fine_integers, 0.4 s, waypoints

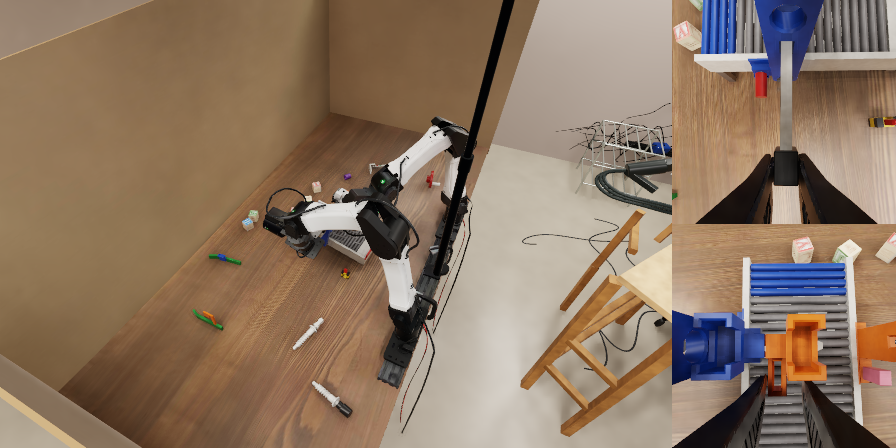R 320 7 119, 63 -6 -77, -8 -100 1, 27. L 363 155 120, 12 -50 -86, -98 7 -18, 16. Camera -65 832 1046, 31 -62 -72, -90 -44 0
31977,700,11865,29189,-1115,10433,2715,36326,15492,12009,18707,-20993,6828,1598

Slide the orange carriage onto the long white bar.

29731,-1526,14865,29347,-1059,10505,2700,36349,15521,11946,18699,-20898,6989,0
